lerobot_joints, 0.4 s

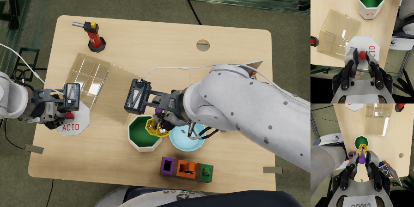R joints 65 -90 -53 -113 50 -23 19, 323 59 298, 9 48 -87, 98 -19 0, 18. L joints 61 -5 -42 -108 37 -57 -24, 328 311 166, 7 -52 -85, -99 -14 0, 21. Camera 125 50 1030, 29 2 -96, 8 -100 0
{"right_j1.pos": 65.0, "right_j2.pos": -90.4, "right_j3.pos": -53.4, "right_j4.pos": -113.0, "right_j5.pos": 49.7, "right_j6.pos": -23.0, "right_j7.pos": 19.4, "right_grip.pos": 14, "left_j1.pos": 60.8, "left_j2.pos": -4.8, "left_j3.pos": -41.6, "left_j4.pos": -108.4, "left_j5.pos": 37.3, "left_j6.pos": -57.3, "left_j7.pos": -24.4, "left_grip.pos": 17}

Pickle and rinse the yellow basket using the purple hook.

{"right_j1.pos": 61.0, "right_j2.pos": -91.4, "right_j3.pos": -50.6, "right_j4.pos": -108.6, "right_j5.pos": 46.2, "right_j6.pos": -25.3, "right_j7.pos": 20.4, "right_grip.pos": 0, "left_j1.pos": 60.8, "left_j2.pos": -4.8, "left_j3.pos": -41.6, "left_j4.pos": -108.4, "left_j5.pos": 37.3, "left_j6.pos": -57.3, "left_j7.pos": -24.4, "left_grip.pos": 0}
